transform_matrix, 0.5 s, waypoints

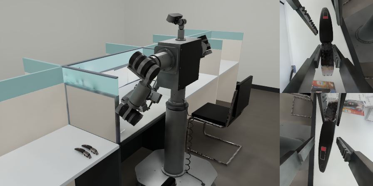R 258 34 127, 17 52 -83, 98 2 21, 44. L 268 83 127, 27 -52 -81, -87 23 -44, 21. Camera -761 1504 906, 55 -76 -34, -81 -59 0
right matrix: -0.123 0.978 0.170 0.258 0.851 0.016 0.525 0.034 0.510 0.210 -0.834 0.127; gripper: 0.044
left matrix: -0.417 -0.869 0.268 0.268 -0.820 0.232 -0.523 0.083 0.392 -0.438 -0.809 0.127; gripper: 0.021

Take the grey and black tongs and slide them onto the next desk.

right matrix: -0.116 0.978 0.175 0.255 0.853 0.008 0.521 0.027 0.508 0.210 -0.835 0.140
left matrix: -0.416 -0.869 0.268 0.268 -0.821 0.232 -0.522 0.083 0.391 -0.438 -0.810 0.127; gripper: 0.012
